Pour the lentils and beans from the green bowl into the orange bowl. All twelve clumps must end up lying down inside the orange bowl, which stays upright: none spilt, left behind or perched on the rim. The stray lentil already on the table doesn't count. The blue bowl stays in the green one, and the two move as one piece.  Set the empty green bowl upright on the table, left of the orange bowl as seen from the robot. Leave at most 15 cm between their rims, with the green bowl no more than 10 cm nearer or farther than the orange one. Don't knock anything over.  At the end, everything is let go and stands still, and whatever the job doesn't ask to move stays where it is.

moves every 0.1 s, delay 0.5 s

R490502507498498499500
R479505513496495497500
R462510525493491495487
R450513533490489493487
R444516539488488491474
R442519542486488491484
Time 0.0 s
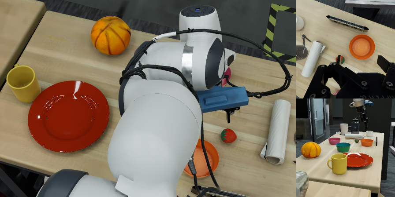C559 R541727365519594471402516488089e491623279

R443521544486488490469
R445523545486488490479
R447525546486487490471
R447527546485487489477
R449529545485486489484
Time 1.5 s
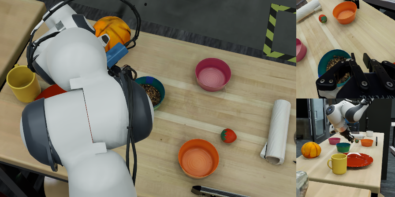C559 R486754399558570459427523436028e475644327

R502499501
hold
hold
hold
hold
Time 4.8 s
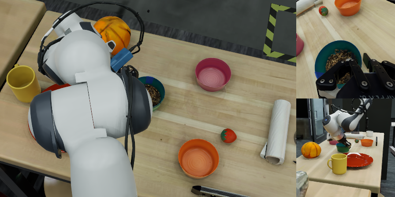C559 R490766403560568457427524436028e475653335

R499499499500500501475
R499499499500500501486
R500499499500500501492
R500499499500500501492
R500499499500500501492
hold
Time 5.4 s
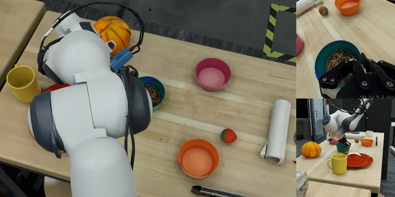C559 R490766403560568457427524436009e475653335

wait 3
R501488497
R501478495
R504462483
R506449469500501499492
R511447449499503500492
R514448433499504500492
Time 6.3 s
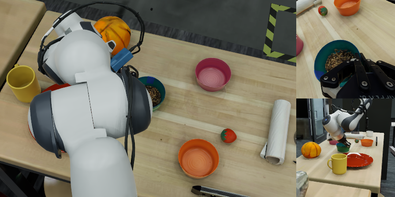C559 R490765403559568457426523437008e475651334

R518458422503504509492
R520467416506504517492
R521477420511503525492
R523482424514503530492
R521487435514501527492
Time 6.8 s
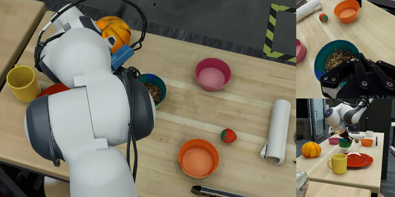C559 R491753396556570457424523439008e478642323

R518491445513500523492
R510494463509499514492
R503497478506498507492
R499498490503498503492
R498499497
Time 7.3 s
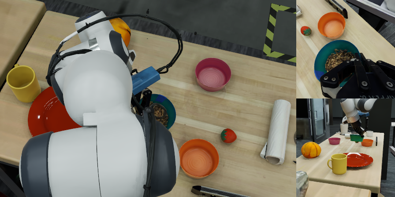C559 R497746374533585460417506445008e484627299

hold
R500498501
R501497501
R501497501
R501497501
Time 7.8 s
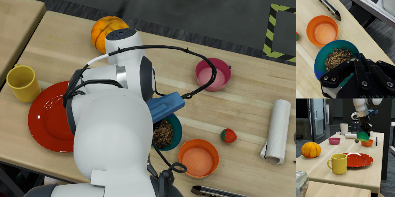C559 R500744362518593468416498446008e487623278

R501497501
R501498500
hold
hold
hold
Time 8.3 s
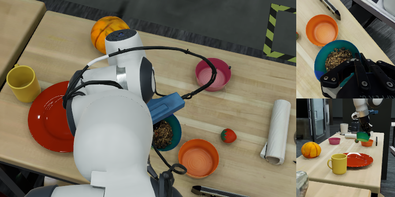C559 R500744362518593469416497445008e487623278

hold
R506498497503500506492
R511497495506500513492
R519496491510500523492
R525495487514501529492
R527497485516501533492
R525498485517502533492
R520499488517501533492
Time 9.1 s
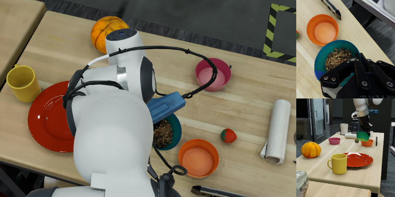C559 R501743362515594470417495444008e488623275

R518500491517501532492
R515501493516501529492
R514501493513501527492
R511500494510501523492
R511501496507501520492
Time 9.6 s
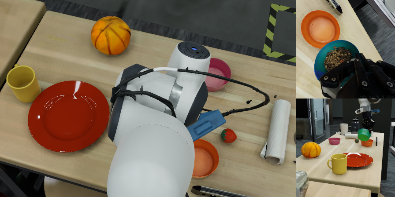C559 R512742357476596485423472442008e493624266

R511501500505501516492
R511501502504500513492
R511501502503500512492
R511501502503500512492
R512501502503501512492
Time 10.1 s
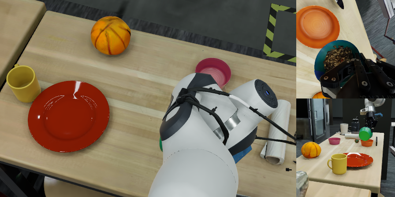C559 R516741353446584502434460436008e497624265

R513502501503501511492
R513502501503501511492
R513502501503500511492
R513501501503500511492
R514502501502500511492
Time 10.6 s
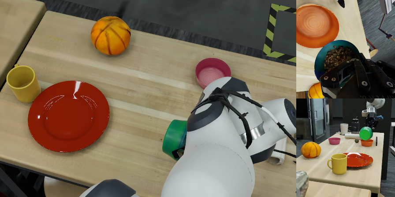C559 R519741352434575507441455433008e500624270

R514502501502501511492
R515503501503501511492
R517503500503501513492
R518503499504501514492
R520503498504501515492
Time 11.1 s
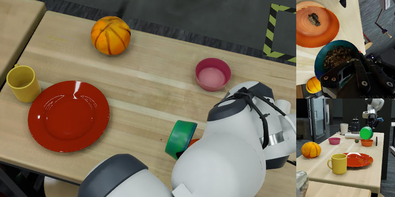C559 R521741351425565511448451430008e502625279

R521504498505501515492
R518505499503501511492
R515507501501501507492
R510506502499500503492
R507503504
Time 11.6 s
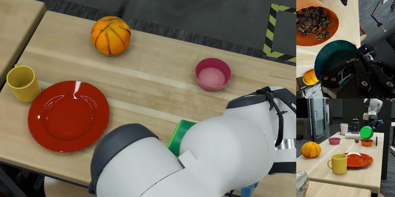C559 R523740350415551515456449426008e504627292

R506501504
R505501504
R504502502
R503503501
R502502500
